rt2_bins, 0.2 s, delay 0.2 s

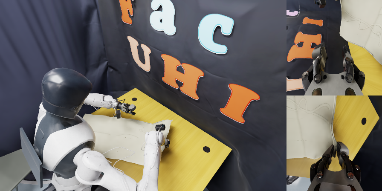R 526 -298 182, 56 2 -83, 51 -79 33, 9. L 543 65 246, 38 -92 -7, -3 6 -100, 48. Camera -106 -716 1264, 53 55 -64, 72 -70 -1

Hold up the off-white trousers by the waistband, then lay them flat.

0 118 140 144 132 131 128 255 128 128 128 128 128 128 153
